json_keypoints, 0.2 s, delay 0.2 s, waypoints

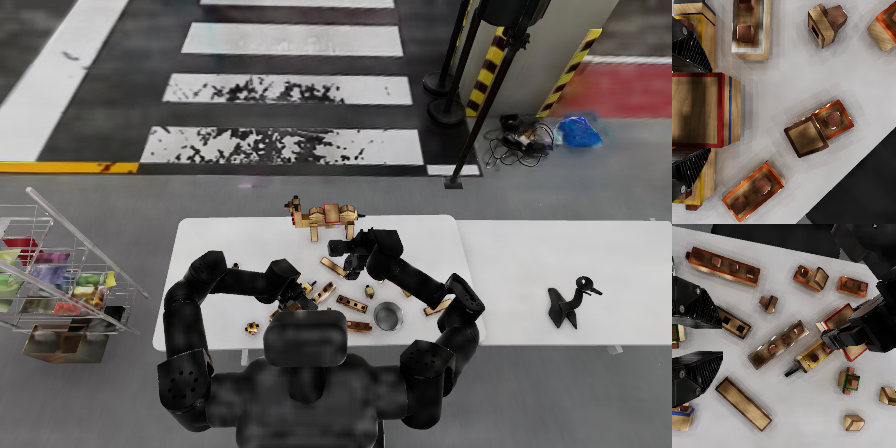R 450 -126 230, -2 27 -96, 99 12 1, 21. L 398 89 52, 1 2 -100, -68 73 0, 63. Camera -94 -38 1429, 53 -4 -85, -4 -100 2
{"right": {"points": [452.5, -157.7, 346.0, 429.4, -128.1, 230.2, 469.9, -123.3, 230.5]}, "left": {"points": [396.7, 87.4, 172.2, 369.9, 119.7, 52.3, 426.9, 58.9, 52.2]}}

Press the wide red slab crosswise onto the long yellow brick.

{"right": {"points": [452.3, -158.2, 346.7, 428.7, -128.3, 231.1, 469.5, -123.3, 231.4]}, "left": {"points": [398.3, 89.3, 170.2, 377.0, 116.2, 50.2, 423.9, 66.3, 50.3]}}
